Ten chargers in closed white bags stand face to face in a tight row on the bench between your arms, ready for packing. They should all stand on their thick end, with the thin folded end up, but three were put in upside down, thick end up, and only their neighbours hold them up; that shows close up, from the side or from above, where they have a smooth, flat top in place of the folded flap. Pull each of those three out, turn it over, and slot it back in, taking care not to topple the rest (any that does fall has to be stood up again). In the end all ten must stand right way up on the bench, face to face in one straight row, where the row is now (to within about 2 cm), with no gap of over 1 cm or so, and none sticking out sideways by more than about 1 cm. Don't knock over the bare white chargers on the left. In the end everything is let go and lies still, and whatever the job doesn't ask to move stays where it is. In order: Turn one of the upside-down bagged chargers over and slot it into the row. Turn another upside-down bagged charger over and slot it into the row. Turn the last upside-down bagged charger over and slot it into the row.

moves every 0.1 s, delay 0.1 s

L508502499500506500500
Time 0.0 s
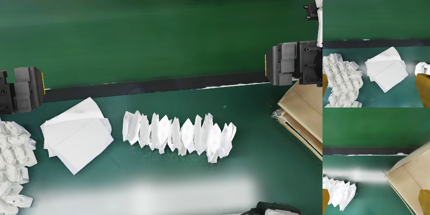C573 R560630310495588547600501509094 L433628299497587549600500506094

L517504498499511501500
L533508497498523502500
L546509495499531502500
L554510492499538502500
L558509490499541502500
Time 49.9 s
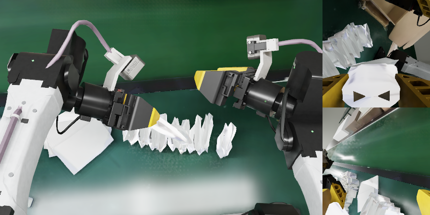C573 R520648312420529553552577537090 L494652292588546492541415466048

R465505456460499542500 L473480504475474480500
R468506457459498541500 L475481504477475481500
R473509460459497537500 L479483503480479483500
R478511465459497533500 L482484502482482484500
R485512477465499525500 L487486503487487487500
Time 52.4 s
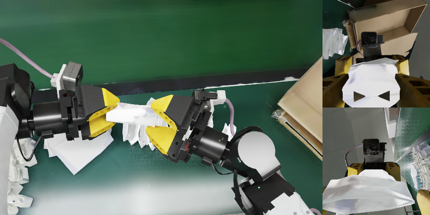C573 R494646290410496543486597479090 L480644293596518519515403519048

R498499501501495501500
R497498502501491501500
R497500501500491501500
R499504498498493499500
R500502496498495500495
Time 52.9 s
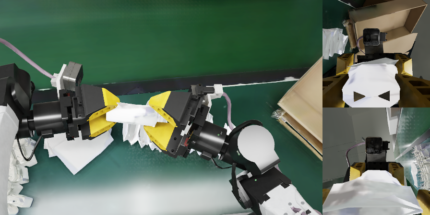C573 R493645291408494538486597481090 L480644293596518519515403520048

R501501498498497500495
R501501499499498501490
R502501500499499501490
R501502500498499500490
R501504500498500500490
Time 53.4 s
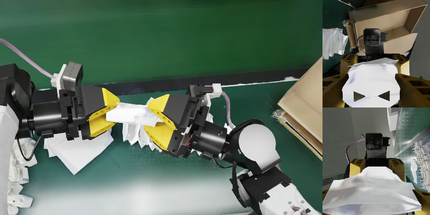C573 R493645291407493536486597481076 L480644293596518519515403520048

R500503500498500500490
R500502500499500500490
R501502500499500500490
R501501500500500500490
R501501500500501500490
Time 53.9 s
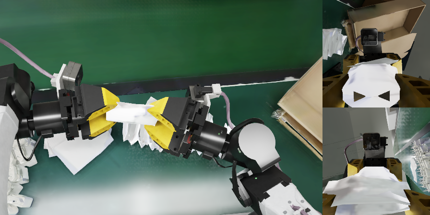C573 R492645290407494535486597479058 L480644293596517520513403520048

R501501500500501500490
R501501500500501500495
R500501499500500500495
R500501500500500500495 L500502500500501502538
R500501500500500500505 L500502500500501502538
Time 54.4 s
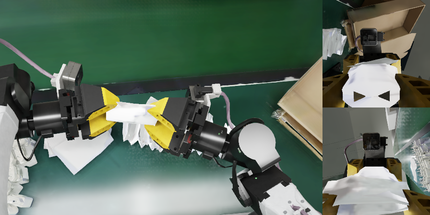C573 R492645290407494535486597479057 L480644293596518520514403520057

R507502499 L495500502501498501520
R514503498 L490497505502495499500
R517506501505499493500 L482495508502491499500
R516511504509496485500 L477495509502489499500
R512509509518494476500 L478495509502490499500
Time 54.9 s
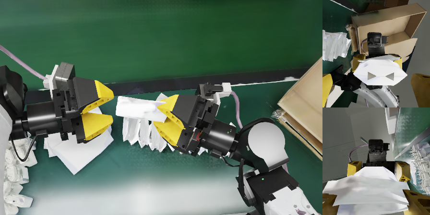C573 R498648293408498539489597478057 L475646295595520525515404522085

R507497512529491472500 L480495508502491499500
R506488511537486470500 L486495506502493499500
R507491512539484468500 L489495505502495499500
R509493510540481467500 L494495503502497499500
R509492510541478467500 L497495502502498499500
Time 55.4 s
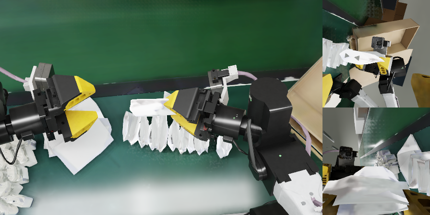C573 R503654297410530531529595492057 L468646297592520535512404524085

R511492509541476467500 L499495502
R513493510540475467500 L499495502
R516495508537474467500 L499495501
R517497508534472467500 L499495501
R519498506532471467500 L500495501
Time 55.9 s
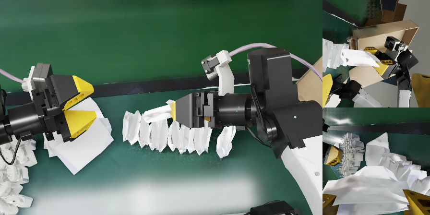C573 R508654296420557519560573533057 L468646297591520535512404524085

R520498504530470467500 L500495501
R522497500526468468500 L500495501
R522497498523466469500 L500495500
R521498495520463470500 L500496501
R521499493518462471500 L500497501
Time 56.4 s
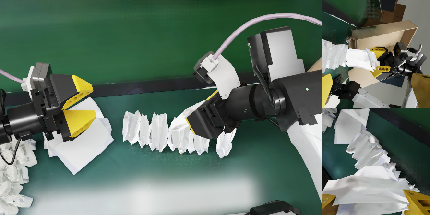C573 R518654294442581511562535570057 L468645297591520536511404524085

R521500491516462474500 L500497500
R521501490513462476500 L500498500
R518503491510466480500
R515505493508470482500
R511504495506476486500
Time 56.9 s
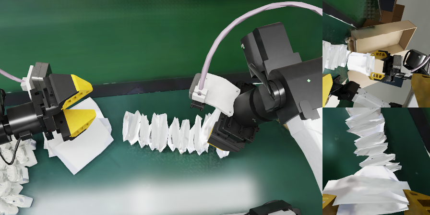C573 R526655289465594504534509594057 L468645297591519536511403523085

R508503496505481489500
R504501498503487494500
R501500498501491496500
R499499497500494498500
R499499498500495499500
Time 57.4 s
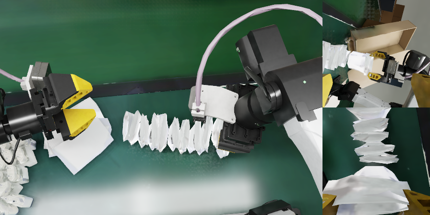C573 R529656288474597504518501598057 L468645297591519536511403523085

R498498498500496499500
R498499497499497499500
R498498499
R498498501
R499499501
